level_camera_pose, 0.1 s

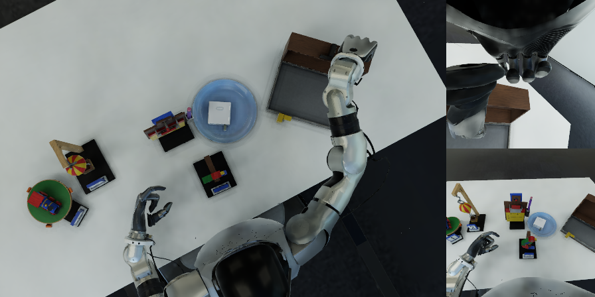R 299 1146 285, 8 99 -13, -47 -8 -88, 80, tips -15 -45 139, -18 -143 132, 5 -76 88, 19 -80 86, 30 -85 75. L -140 1220 -39, 90 -11 42, -43 -6 90, 32, tips -3 75 135, -5 120 135, 7 79 84, 22 81 85, 36 82 77. Camera 1339, 0 100 7, 100 0 0
R575787321508599487453492412080t500500500i500500500m500500500r500500500l500500500 L465805240590489542457494590032t500500500i500500500m500500500r500500500l500500500

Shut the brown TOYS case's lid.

R576788322510599488451494413084i500501500 L465805240590489542458494590036i500499500
